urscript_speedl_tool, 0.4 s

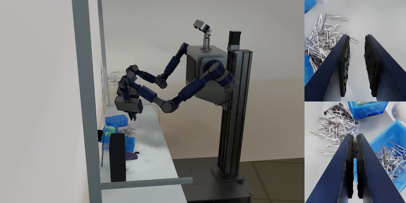R -187 726 1859, -20 77 -61, -95 0 32, 2. L -119 730 1698, 15 87 47, 95 1 -32, 15. Camera 858, 0 34 94, 100 0 0

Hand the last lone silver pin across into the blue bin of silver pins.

speedl(in_tool([-0.094, 0.123, 0.120, -0.01, -0.17, 0.01]), a=5) # right
rq_move(255) # right
speedl(in_tool([-0.001, -0.001, -0.003, 0.00, 0.00, 0.00]), a=5) # left
rq_move(212) # left
